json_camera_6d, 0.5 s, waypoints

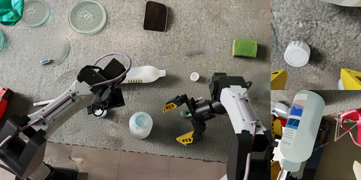R 119 108 927, -83 39 40, 44 90 4, 92. L -100 51 1003, 4 29 96, 97 -24 3, 69. Camera 1049, 0 -27 -96
{"right": {"position": [0.119, 0.108, 0.927], "rotation": [0.340, -0.206, 0.917, 0.443, 0.896, 0.037], "gripper": 0.092}, "left": {"position": [-0.100, 0.051, 1.003], "rotation": [-0.244, -0.926, 0.288, 0.969, -0.245, 0.034], "gripper": 0.069}}

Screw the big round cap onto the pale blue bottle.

{"right": {"position": [0.079, 0.091, 0.934], "rotation": [0.311, 0.194, 0.930, 0.202, 0.943, -0.264], "gripper": 0.093}, "left": {"position": [-0.126, 0.063, 1.024], "rotation": [-0.404, -0.877, 0.259, 0.915, -0.390, 0.107], "gripper": 0.070}}
